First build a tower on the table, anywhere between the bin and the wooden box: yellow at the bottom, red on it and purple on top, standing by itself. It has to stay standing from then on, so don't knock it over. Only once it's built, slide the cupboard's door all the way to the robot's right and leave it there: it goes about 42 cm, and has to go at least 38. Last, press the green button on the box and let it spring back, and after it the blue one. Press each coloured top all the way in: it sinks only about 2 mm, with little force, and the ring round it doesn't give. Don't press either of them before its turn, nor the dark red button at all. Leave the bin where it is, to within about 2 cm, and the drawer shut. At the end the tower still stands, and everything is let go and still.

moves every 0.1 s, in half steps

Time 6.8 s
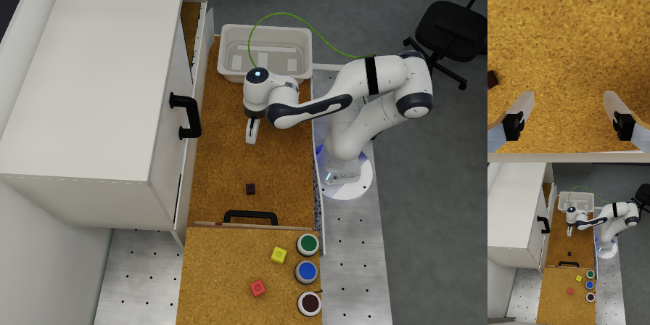C564 R512810431500600494519506598081e631730430

R503482464500502500491
R510466428500504500491
R516446392503504500500
R518442386503506500500
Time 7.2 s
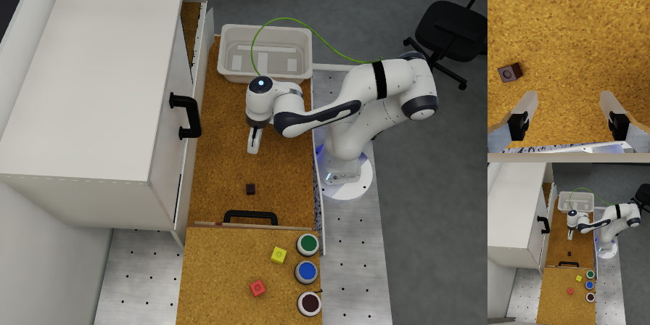C564 R514802415499600495521505598073e634731429

R515442383501506498500
R515442383501506498500
R515442383501506498500
R514442382501506498500
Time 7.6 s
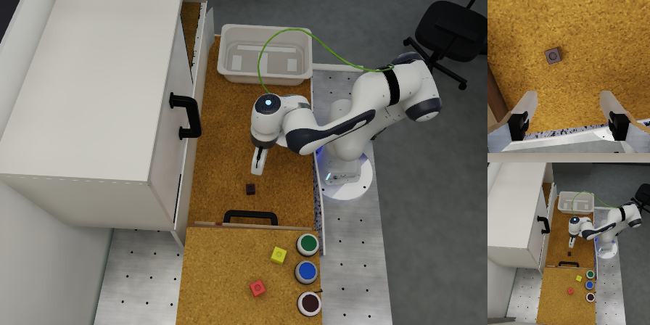C564 R518790391499600496525504597073e633730428

R514446382501506498500
R512448381501506498500
R513452379501506498500
R515454378501506498500
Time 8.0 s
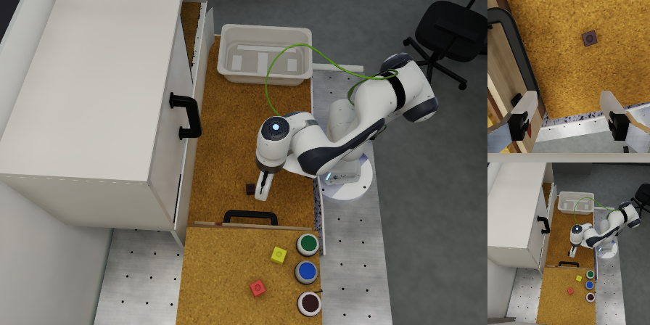C564 R521780365499600497529503596073e626728425

R516460376501508498500
R514464375503508500500
R513470374504506498500
R511472375504506498500
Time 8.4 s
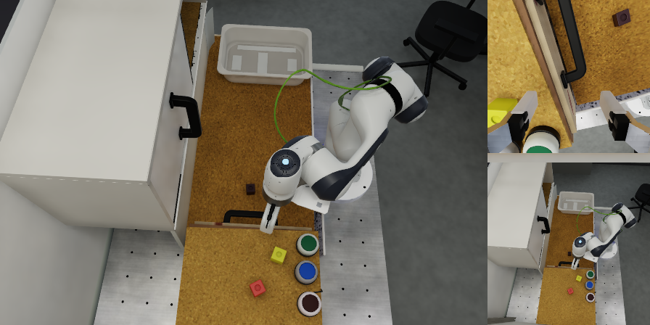C564 R525773339500600498534502594073e612726421

R511478372501506498500
R511482372503506500500
R510502392503506500500
R505516411
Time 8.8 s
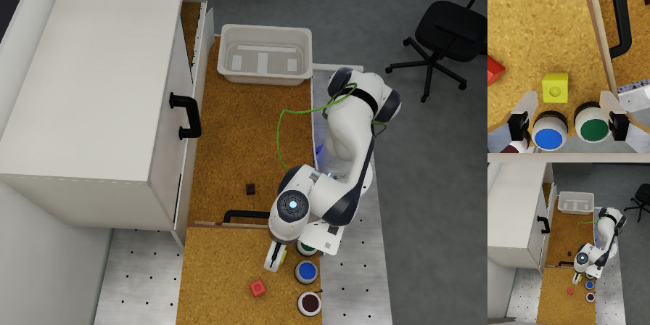C564 R528772314500600499537501593073e590726417

R501532454
R502532478502502501500
R500518500
R500504500
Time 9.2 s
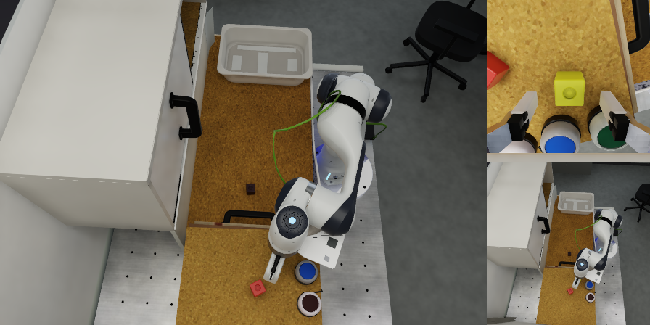C564 R528777310501600500538500593073e584727415

hold
hold
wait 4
R500520500
R500540500
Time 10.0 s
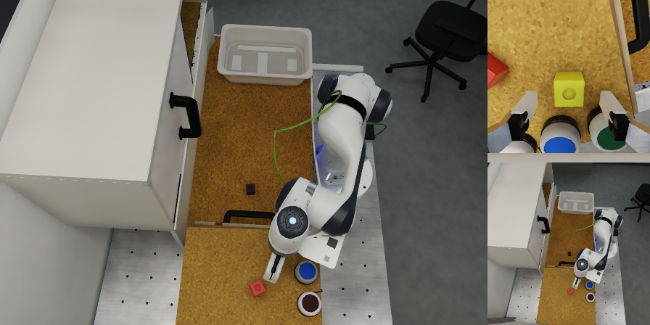C564 R528779310500600500538499592073e584727415

R500550497
R500540497
R501524498
R500520500
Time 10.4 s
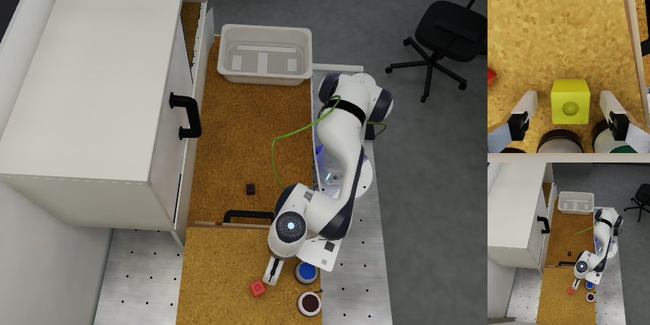C564 R528787310500600500538500592073e585727415

R500510500
R500504500
hold
hold
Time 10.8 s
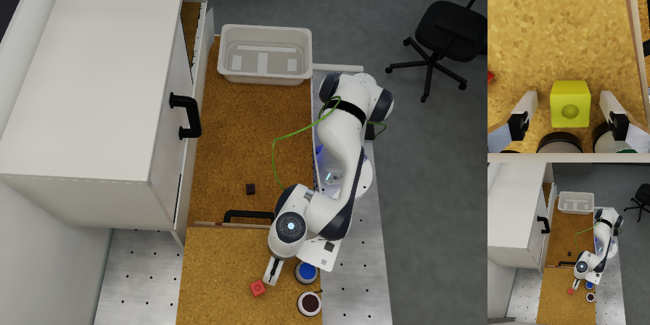C564 R528787310500600500538500592073e585727416

hold
hold
R500502500500500500460
R500500500500500500460
R500500500500500500460
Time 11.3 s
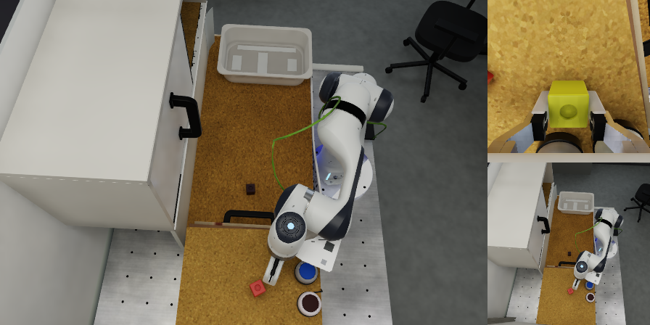C564 R528788310500600500538500592038e585727416

R500500500500500500462
R500500500500500500463
R500500500500500500463
R500500500500500500463
R499462504500498500490
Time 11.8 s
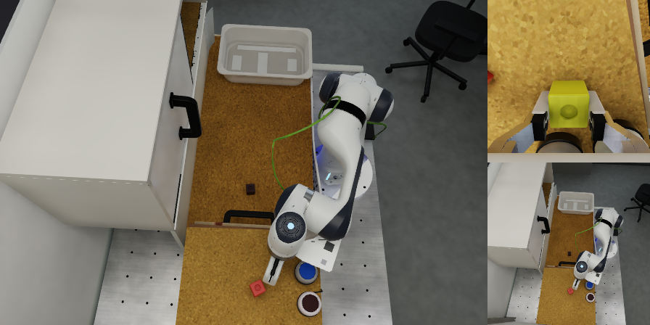C564 R528787310500600500538500593038e586727416

R498422509500496500490
R483416559500490500490
R471444603501486498490
R459490632500484500490
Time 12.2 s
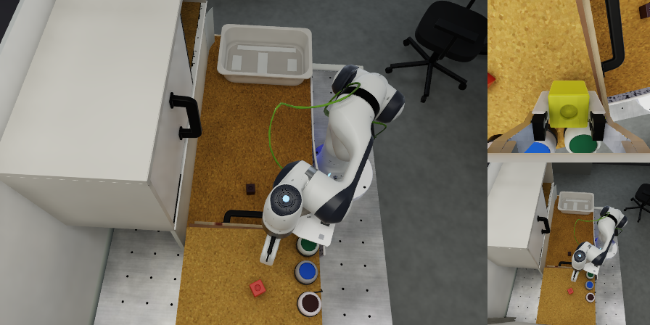C564 R523773325500600500530500595038e596725418

R465506626498484499490
R463522625500484500490
R461526623500484500490
R464538620500484500490
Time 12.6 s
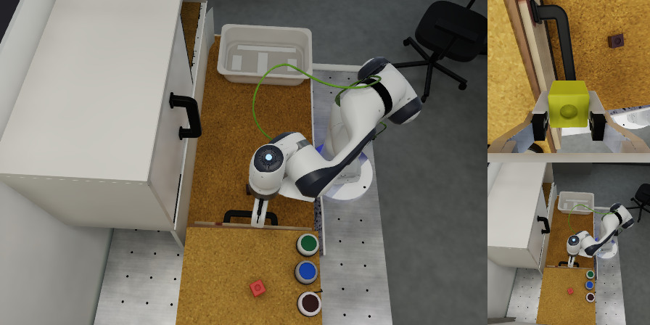C564 R515777351500600501519499598038e611725421

R465544619498484499490
R466556614500482500490
R464564610500482500490
R468574606500484503490
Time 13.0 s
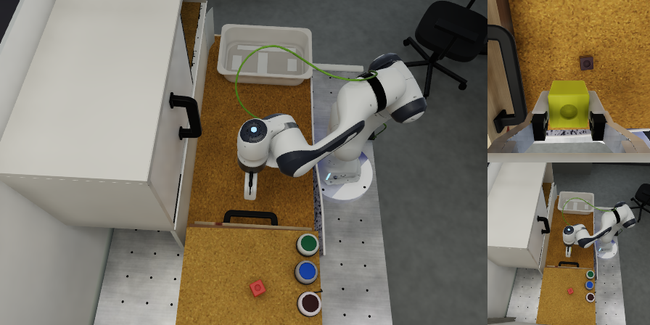C564 R507789375500600500506500600038e617726423

R468580603499484502490
R470584600500484500490
R469584598502484501490
R469586596502484501490
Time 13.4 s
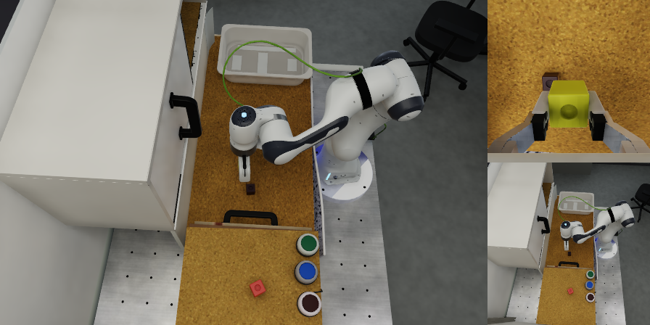C564 R501806397500600500495500600038e616725425

R469590596500482500490
R473598581501482498490
R474604567502484501490
R485590534502488501490
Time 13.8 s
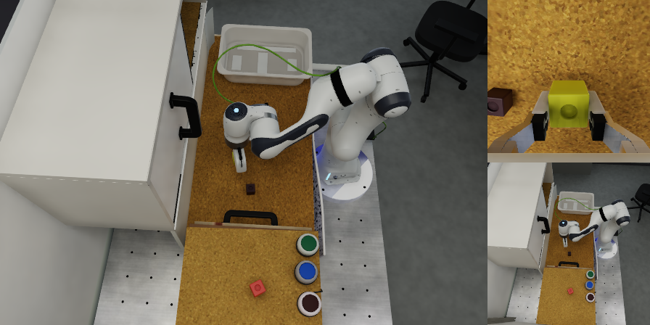C564 R496826413500600499483501599038e608724427

R493572518500492500490
R497542503
R497530500
R499520502
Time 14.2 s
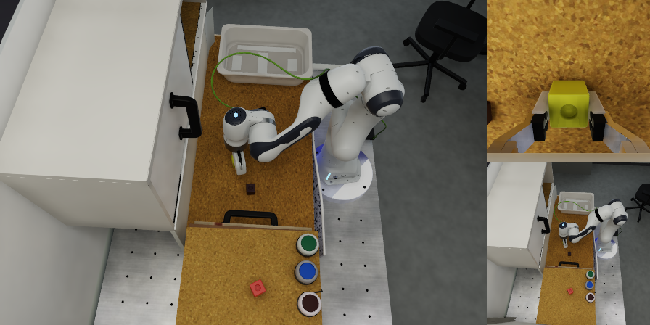C564 R496835414500600499481501598038e603724428

R500518500
R498512499
R498506499
hold
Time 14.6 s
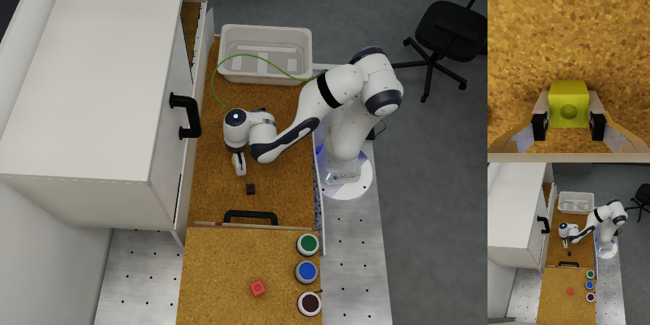C564 R496837414500600499480501598038e601723428

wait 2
R500500497503498500535
R500500497502498501535
R498500499500500500529
R499500502500500500509
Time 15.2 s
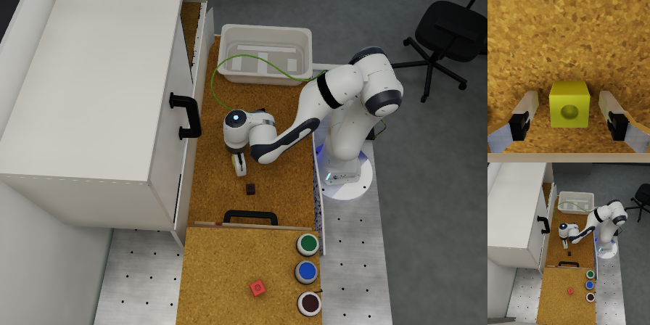C564 R495837414500600500480500598071e602724428

R501462498
R502422494
R507386467500496500500
R512386440499494502500
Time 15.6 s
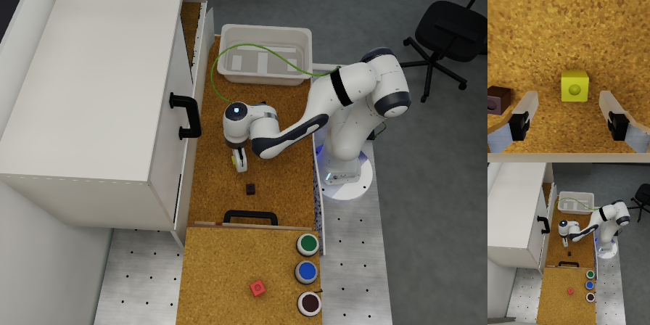C564 R496820410499600500478500598071e609724427

R513400415499494502500
R515410409499494502500
R513414402
R513414402500496500500
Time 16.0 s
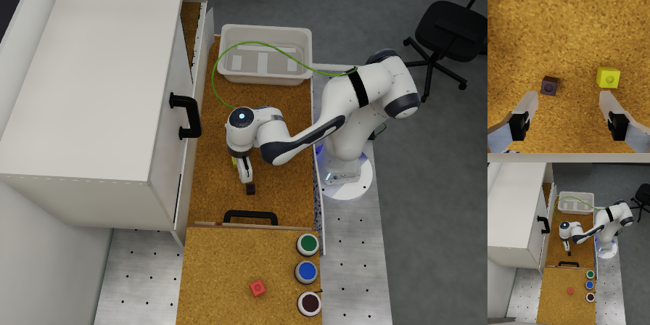C564 R498801390497600499474500597071e614725426

R514416400500494500500
R514418398499494502500
R512428394499494502500
R514432390
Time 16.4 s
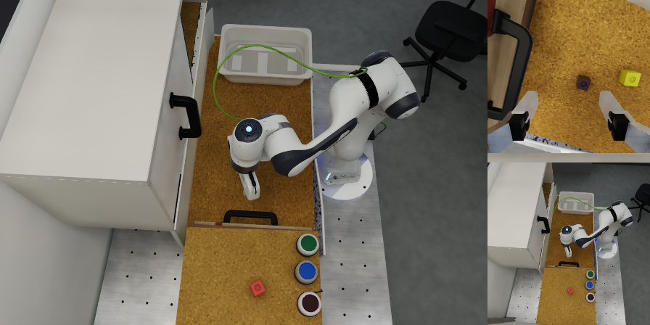C564 R501786371496600498470500595071e612725425

R515444383500496500500
R514448382500494500500
R513460376502494501500
R513468376502496501500
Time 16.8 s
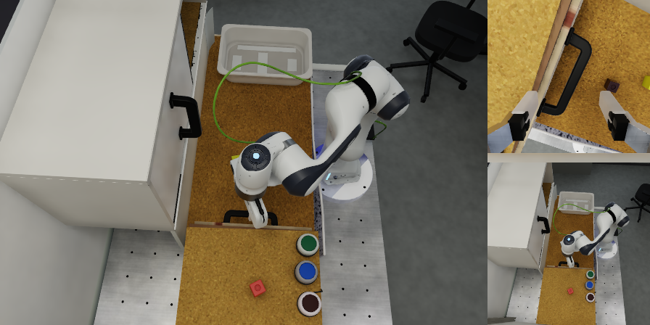C564 R505775342495600497466501594071e598724422

R514478372500496503500
R514484372500494503500
R515486371
R514486369502496501500
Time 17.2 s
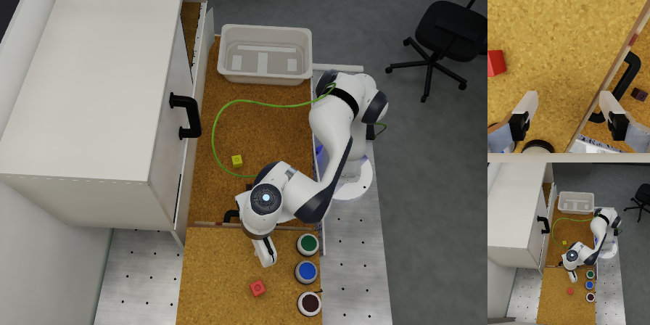C564 R508772315494600497462501593071e580729414

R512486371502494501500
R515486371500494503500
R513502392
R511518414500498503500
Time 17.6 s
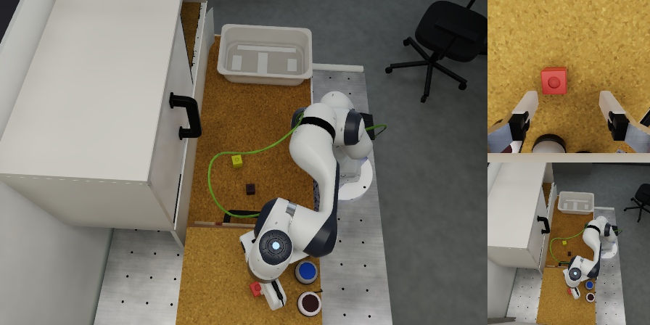C564 R512773290492600496459500591071e564741398

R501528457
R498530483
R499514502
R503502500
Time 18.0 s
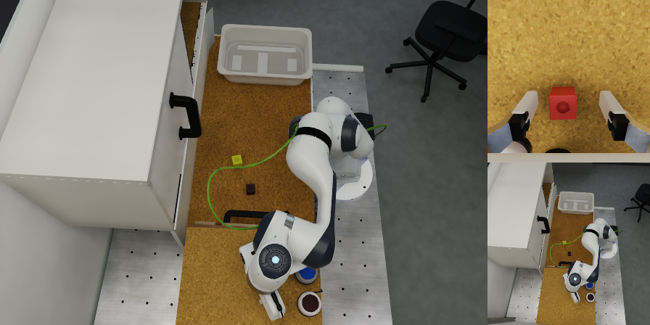C564 R511778286492600497459500591071e563744394

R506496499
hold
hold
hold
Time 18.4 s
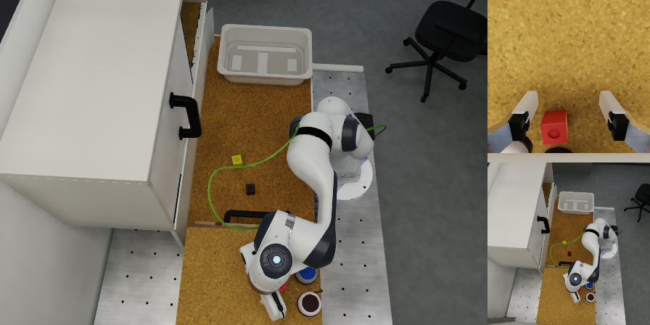C564 R511777286492600496458500591071e563744394

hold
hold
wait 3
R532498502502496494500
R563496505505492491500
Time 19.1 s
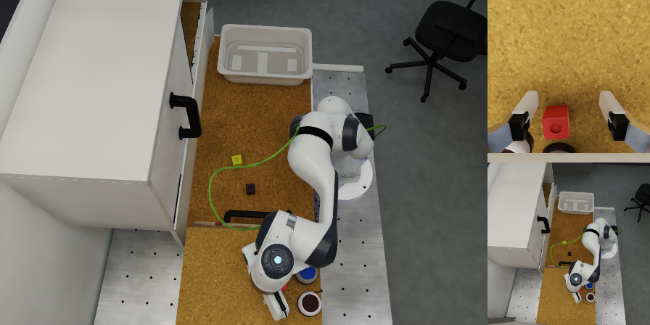C564 R516777286495600497456500590071e564743395

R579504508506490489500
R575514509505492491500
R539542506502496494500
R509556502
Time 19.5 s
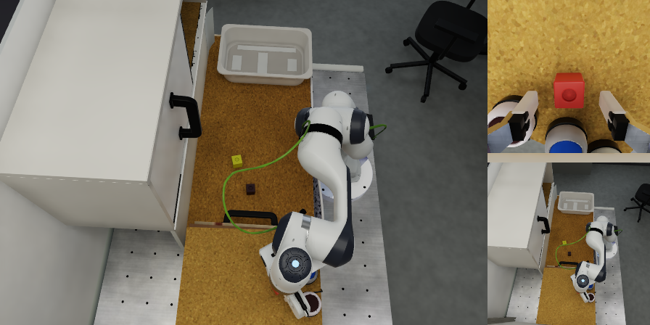C564 R528782288500600500452500588071e568739398

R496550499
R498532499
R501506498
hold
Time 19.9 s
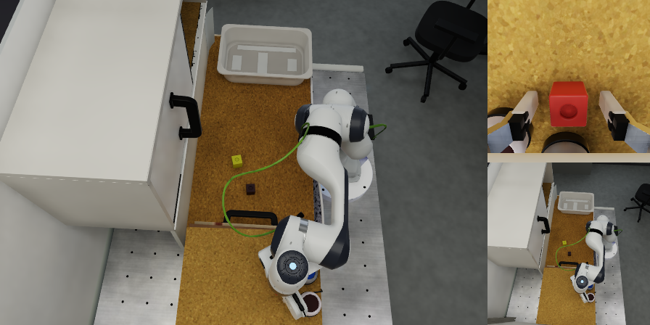C564 R528788288500600500452500588071e568738400

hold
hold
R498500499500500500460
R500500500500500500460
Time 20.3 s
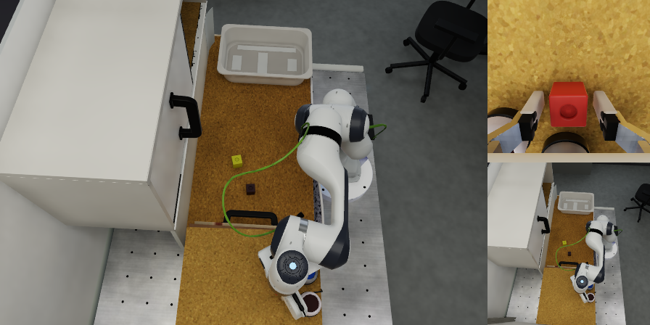C564 R528788288500600500452500588047e568738400

R500500500500500500460
R500500500500500500463
R500500500500500500465
R500500500500500500465
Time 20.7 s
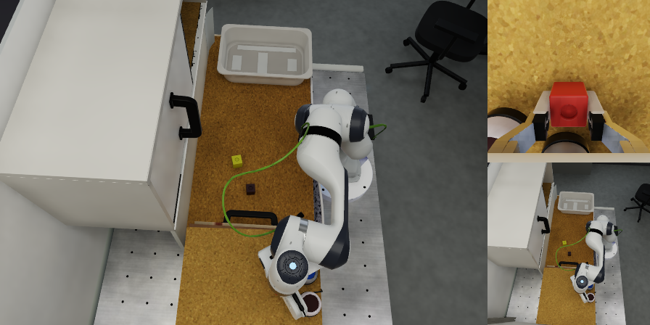C564 R528788288500600500452500588036e568738400

R500500500500500500465
R499464504
R498426506
R487418554501504498490
R476442596501508498490
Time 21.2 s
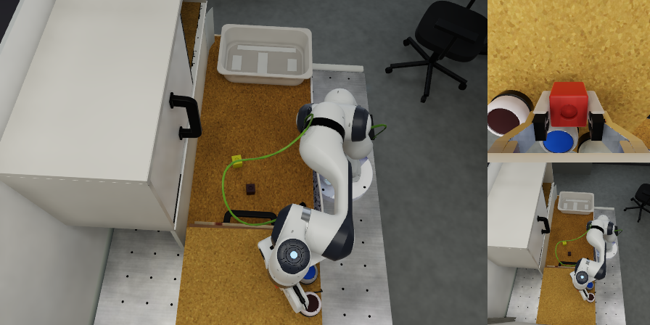C564 R526775294500600500454500589036e571736402

R466484627500508500490
R470500628499506502490
R476512625500506500490
R473510625500506500490
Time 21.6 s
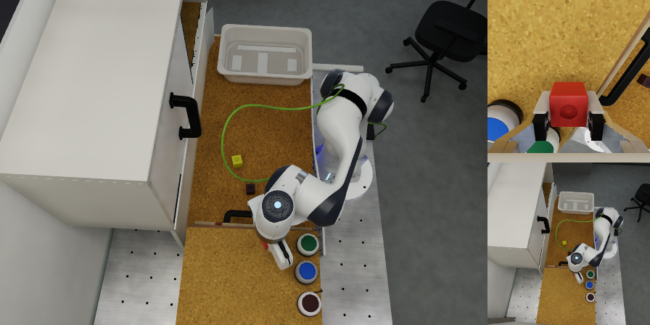C564 R519774321500600500459500591036e588726417

R470508625500506500490
R471512624499506502490
R473520622497508500490
R473526622497508500490
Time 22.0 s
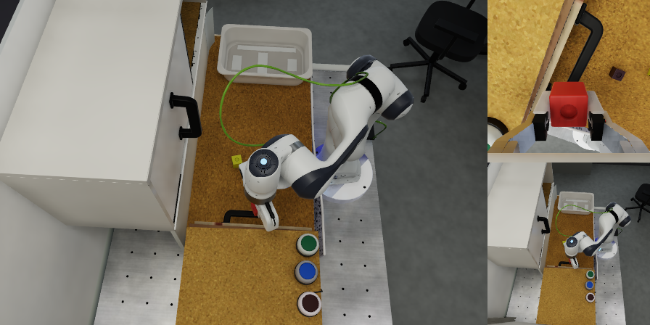C564 R512776348500600500464500593036e604724423

R472536619500506500490
R472542617500506500490
R472552614500506500490
R473558612499506502490
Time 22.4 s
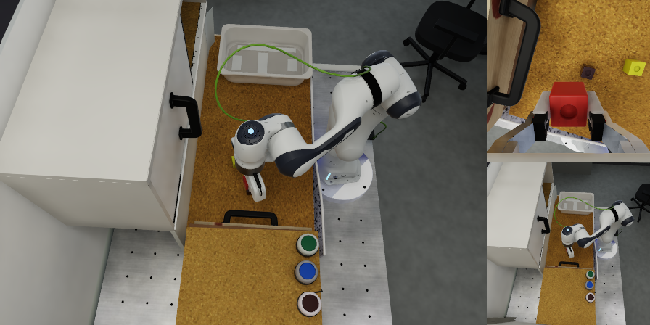C564 R506785373501600500469500595036e613725426

R475568606499506502490
R476574602500506503490
R476576602502506501490
R475576603502506501490
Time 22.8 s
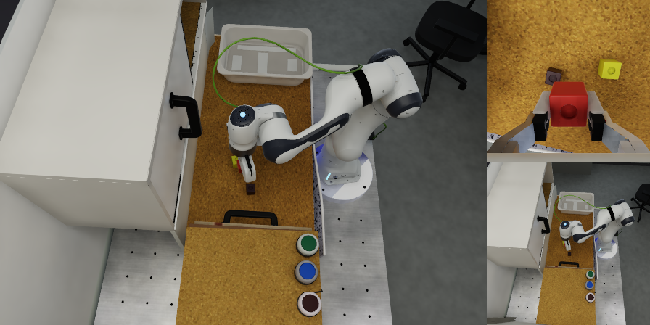C564 R501801395500600500474500597036e615725427

R475578601500506500490
R474584595500506500490
R480580572502506501490
R485574550
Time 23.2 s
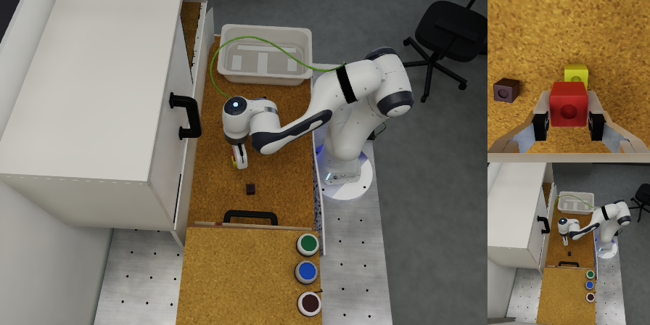C564 R496816411501600499479501598036e611724428

R495554522502502501490
R498542509
R499518502
R500504500
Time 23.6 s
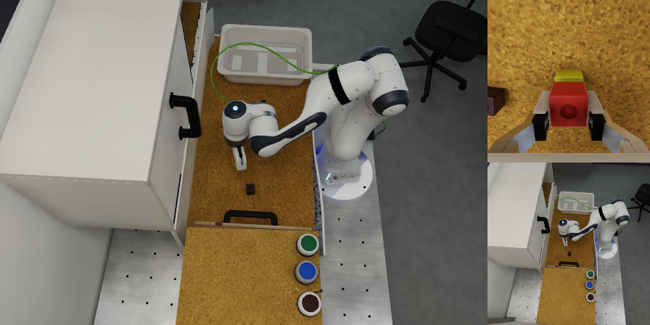C564 R496825414500600500480500598036e608724428

hold
hold
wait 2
R502508501
R500518500
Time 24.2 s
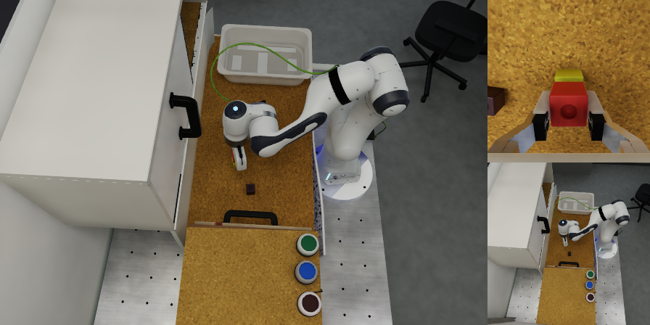C564 R496825414500600500479500598036e608724428

R500520500
R497518500
R497508500
R497504500
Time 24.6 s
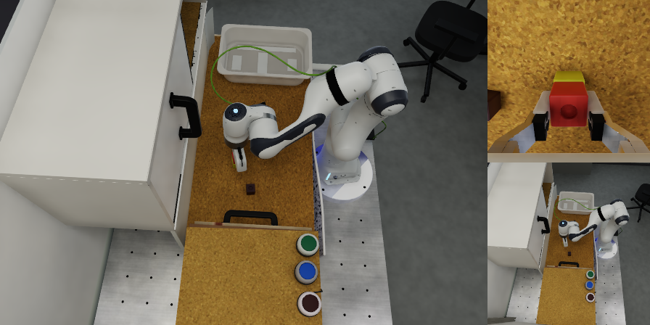C564 R496828414500600500479500598036e606724428

hold
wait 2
R500500500500500500537
R500500500500500500537
R500500500500500500530
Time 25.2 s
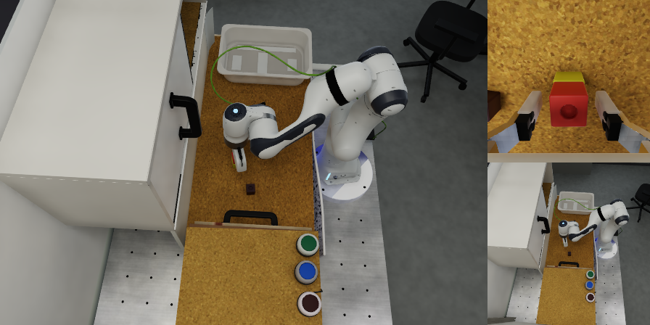C564 R496828414500600500479500598061e606724428

R500500500500500500510
R501460498
R502420494500504500500
R525412453500508500500
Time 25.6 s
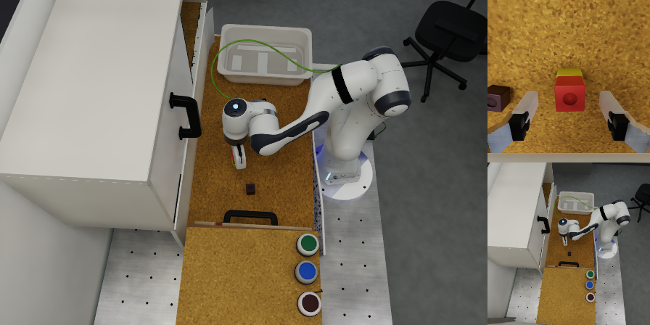C564 R496818413500600500482500598071e610724428

R546438411498508499500
R558500382498510499500
R555528385500510500500
R540558416500508500500
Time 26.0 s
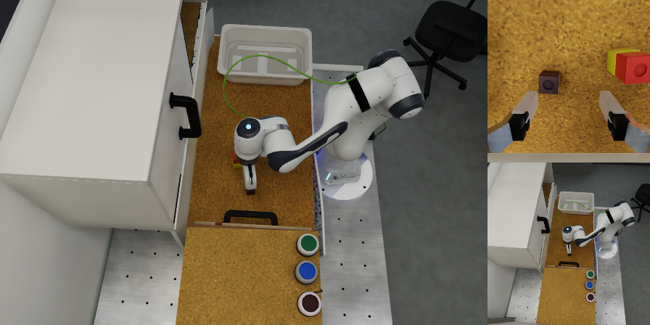C564 R507817390500600501488499599071e616725426

R528566437499508502500
R510556475497506500500
R502544491
R500518500
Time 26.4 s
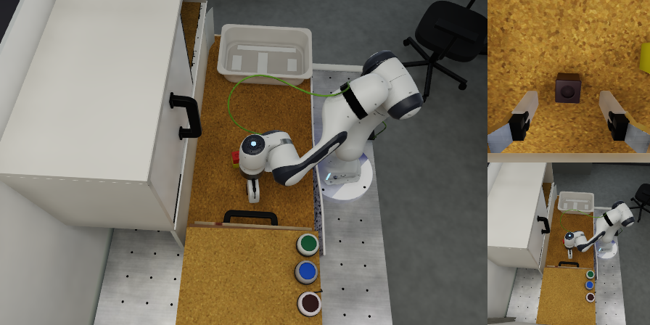C564 R509828385500600500491500600071e614725425

R501506498
hold
hold
hold
